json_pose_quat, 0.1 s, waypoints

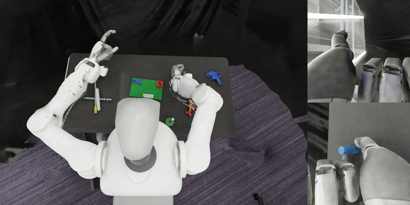R 609 -280 26, 58 -64 -50, -74 -68 1, 32, tips -39 -79 197, -37 -118 196, -17 -77 100, 3 -78 93, 23 -84 83. L 562 124 427, 17 -96 21, 97 13 -20, 96, tips -58 44 200, -61 158 197, -20 75 101, 1 77 96, 18 80 85. Camera -9 -42 1240, 30 -2 -95, -2 -100 1
{"right": {"position": [0.609, -0.280, 0.026], "rotation": [0.203, 0.793, -0.348, 0.457], "gripper": 0.032, "thumb": [-0.039, -0.079, 0.197], "index": [-0.037, -0.118, 0.196], "middle": [-0.017, -0.077, 0.100], "ring": [0.003, -0.078, 0.093], "little": [0.023, -0.084, 0.083]}, "left": {"position": [0.562, 0.124, 0.427], "rotation": [0.543, 0.351, 0.520, -0.558], "gripper": 0.096, "thumb": [-0.058, 0.044, 0.200], "index": [-0.061, 0.158, 0.197], "middle": [-0.020, 0.075, 0.101], "ring": [0.001, 0.077, 0.096], "little": [0.018, 0.080, 0.085]}}

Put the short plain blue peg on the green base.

{"right": {"position": [0.609, -0.280, 0.025], "rotation": [0.200, 0.796, -0.344, 0.456], "gripper": 0.000, "thumb": [-0.034, -0.089, 0.192], "index": [-0.034, -0.107, 0.192]}, "left": {"position": [0.561, 0.124, 0.427], "rotation": [0.544, 0.346, 0.523, -0.558]}}
